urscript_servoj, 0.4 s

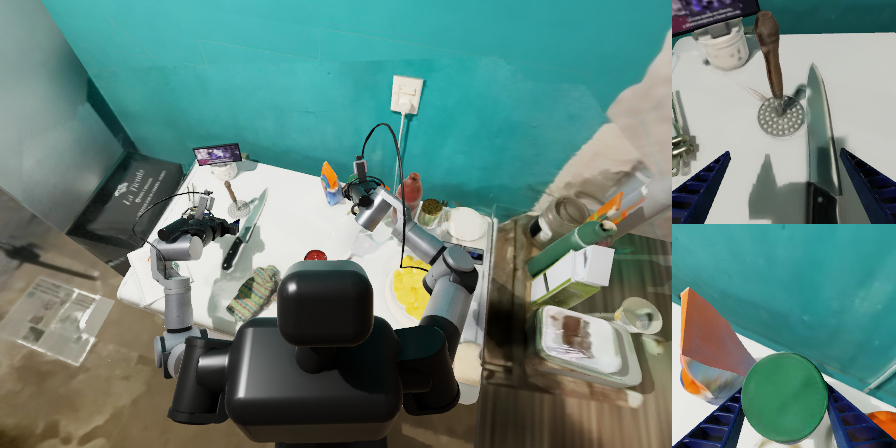R joints -66 -41 48 -80 -31 54 -43, 648 -128 120, 81 15 -57, 18 -98 -1, 65. L joints -22 31 18 -103 43 72 106, 533 327 101, 77 -21 -60, -27 -96 -1, 103. Camera -122 -38 1167, 50 -1 -87, -2 -100 0
servoj([-1.1470, -0.7163, 0.8351, -1.4042, -0.5421, 0.9349, -0.7465]) # right
rq_move(95) # right
servoj([-0.3833, 0.5365, 0.3135, -1.7932, 0.7455, 1.2480, 1.8460]) # left
rq_move(0) # left

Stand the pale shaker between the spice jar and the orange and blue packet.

servoj([-1.1334, -0.6965, 0.8442, -1.3677, -0.5190, 0.9037, -0.7448]) # right
rq_move(68) # right
